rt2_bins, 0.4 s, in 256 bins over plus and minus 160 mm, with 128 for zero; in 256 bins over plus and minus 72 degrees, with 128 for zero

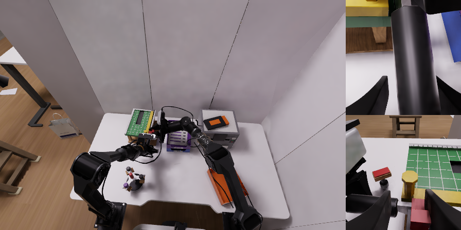R 409 166 147, -6 91 -41, 100 8 1, 36. L 341 176 76, 54 -21 -82, -12 -98 16, 42. Camera -99 12 972, 62 4 -79, 8 -100 2

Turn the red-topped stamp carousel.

0 120 118 148 125 129 127 156 114 135 150 128 128 128 147
